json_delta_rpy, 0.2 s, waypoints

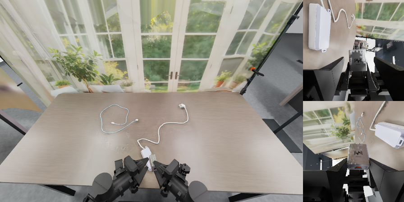R 263 -20 141, 66 74 -13, -22 2 -98, 39. L 268 21 141, 65 -74 -17, 20 -4 98, 64. Camera 92 -4 693, 72 2 -70, 4 -100 1

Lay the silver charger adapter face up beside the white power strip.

{"right": {"position": {"x": -0.2, "y": 0.2, "z": 0.2}, "rotation": {"roll": -0.1, "pitch": -0.2, "yaw": 0.5}, "grip": 0.30}, "left": {"position": {"x": 8.9, "y": -11.4, "z": -4.2}, "rotation": {"roll": 0.2, "pitch": 0.1, "yaw": 0.0}}}
